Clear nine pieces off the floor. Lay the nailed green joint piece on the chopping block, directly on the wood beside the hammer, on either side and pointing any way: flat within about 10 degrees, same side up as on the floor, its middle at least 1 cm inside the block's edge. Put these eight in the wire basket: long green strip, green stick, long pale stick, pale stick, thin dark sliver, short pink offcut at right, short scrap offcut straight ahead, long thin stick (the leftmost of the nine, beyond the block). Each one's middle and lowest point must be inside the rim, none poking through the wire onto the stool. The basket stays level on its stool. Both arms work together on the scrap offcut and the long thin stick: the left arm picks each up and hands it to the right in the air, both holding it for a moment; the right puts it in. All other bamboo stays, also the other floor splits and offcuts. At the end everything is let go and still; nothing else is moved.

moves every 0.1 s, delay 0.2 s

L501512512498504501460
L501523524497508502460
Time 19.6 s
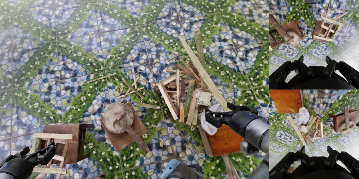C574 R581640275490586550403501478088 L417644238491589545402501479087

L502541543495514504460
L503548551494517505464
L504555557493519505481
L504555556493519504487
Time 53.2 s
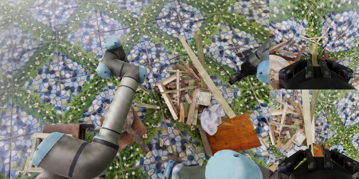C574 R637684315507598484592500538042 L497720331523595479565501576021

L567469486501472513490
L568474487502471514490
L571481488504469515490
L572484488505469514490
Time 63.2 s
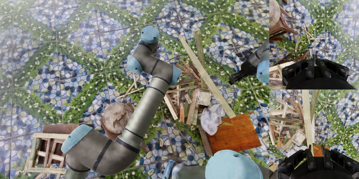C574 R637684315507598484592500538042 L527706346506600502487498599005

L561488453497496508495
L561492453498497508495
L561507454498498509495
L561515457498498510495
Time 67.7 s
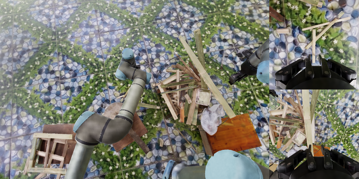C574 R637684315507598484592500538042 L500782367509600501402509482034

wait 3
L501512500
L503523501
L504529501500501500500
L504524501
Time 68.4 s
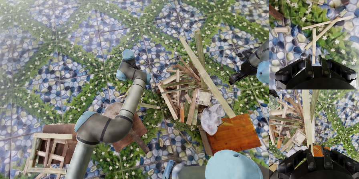C574 R637684315507598484592500538042 L500785367509600501402509482034

L502518500
L502514501
L501508500
L501503500
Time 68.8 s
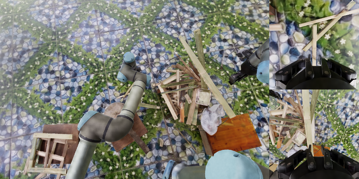C574 R637684315507598484592500538042 L501794367509600501402509483034

L501500500500500500466
L501499500500501500466
L501498500500500500468
L500499499500500500485
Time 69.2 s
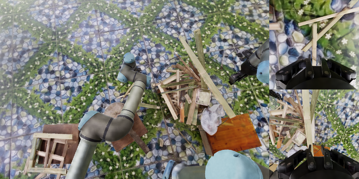C574 R637684315507598484592500538042 L501795367509600501402509483024

L500499499500500500485
L500499500500500500485
hold
hold
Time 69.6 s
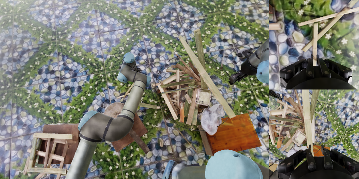C574 R637684315507598484592500538042 L501795367509600501402509483016

hold
hold
L499487499
L498473499
L495447496499499498490
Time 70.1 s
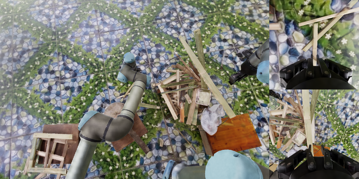C574 R637684315507598484592500538042 L501795367509600501402509483016

L493431494498497496490
L493421487495494495490
L496420483494491496490
L499422478493489497490
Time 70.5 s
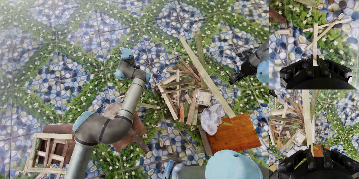C574 R637684315507598484592500538042 L499777365511599499403511481016

L501422476493488497490
L505422473492487497490
L507424472492486498490
L511426469492483500490
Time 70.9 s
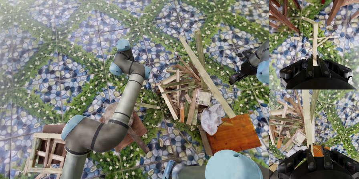C574 R637684315507598484592500538042 L500750357516598492407513467016

L515426467492482501490
L524432463493478503490
L531436462494475505490
L544448459496470508490
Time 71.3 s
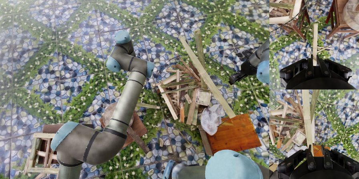C574 R637684315507598484592500538042 L504723346519597486416508447016

L551456459498467510490
L560468458501464512490
L562473459503463513490
L565483459505462513490
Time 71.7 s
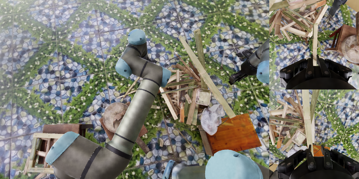C574 R637684315507598484592500538042 L520706332514598487441498419016

L566488459507461513490
L566500460509461512490
L565507461510462511490
L550524470509472508490
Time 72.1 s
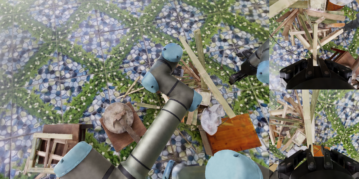C574 R637684315507598484592500538042 L543701317500600497486497401016

L536535478507481505490
L515540490504492503490
L508533494502496501490
L501518499
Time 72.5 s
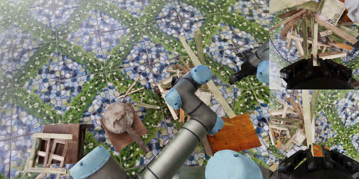C574 R637684315507598484592500538042 L560709307490599506519508402016

L501509499
L501501500500500500517
L500501500500500500517
L500500500500500500517
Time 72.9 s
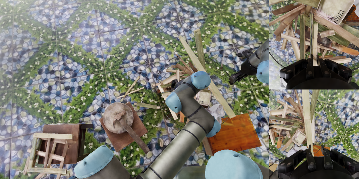C574 R637684315507598484592500538042 L561716306490599507521509403016

L500500500500500500507
hold
hold
L498485501499500500500
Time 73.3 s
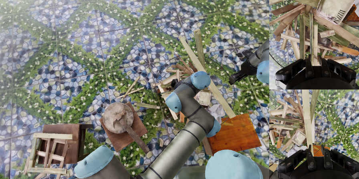C574 R637684315507598484592500538042 L561716306490599507521509403033

L497470501
L476460506497499498500
L455462510496499496500
L435478514495498495500
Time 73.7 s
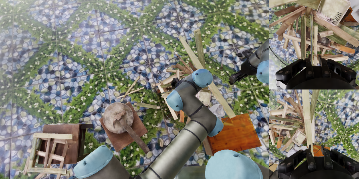C574 R637684315507598484592500538042 L560710306489599506521508403033

L431493514495498495500
L430512515496497495500
L433521515496497495500
L441537515497497496500
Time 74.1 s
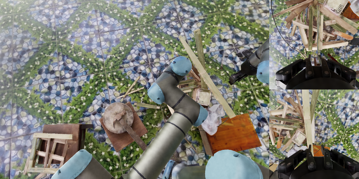C574 R637684315507598484592500538042 L538704311495600499524501403033

L447545515497497496500
L456556515498496497500
L460561514497496497500
L466564514498495498500
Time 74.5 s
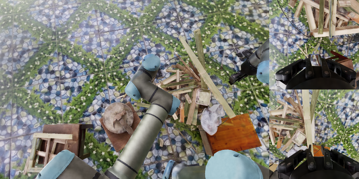C574 R637684315507598484592500538042 L518717316501600495527495404033

L468565514498496497500
L471567514498495498500
L473568514498496497500
L477570513498496498500
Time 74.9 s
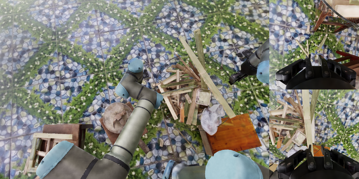C574 R637684315507598484592500538042 L505740321504600493532492406033

L479570513498496498500
L486569512498496498500
L492565512499497498500
L501553509
